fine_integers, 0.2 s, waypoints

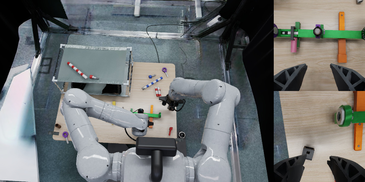R 406 -126 68, -6 9 -99, 11 99 9, 40. L 267 49 111, 27 -2 -96, -2 -100 1, 39. Camera -23 53 1304, 38 2 -92, 5 -100 0
40588,-12600,6767,-1609,-30724,-1410,3970,26702,4881,11131,30988,-288,4253,3860

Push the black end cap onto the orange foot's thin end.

40816,-13095,7076,-2967,-30852,-996,4624,26719,4894,11115,30980,-278,4260,3862
